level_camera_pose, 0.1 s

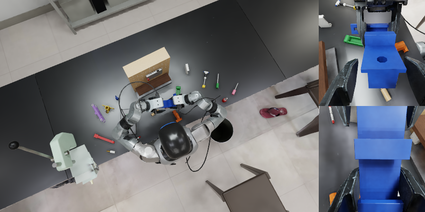R 57 1056 247, -80 59 -10, -20 -10 98, 41. L 11 1014 233, 75 63 20, 18 10 -98, 58. Camera 1189, -1 98 22, 100 1 0
R514764312420559490480490598041 L503753308575563520518510402058

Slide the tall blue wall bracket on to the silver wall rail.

R514764312420559490480490598029 L504755309575563520518509402057
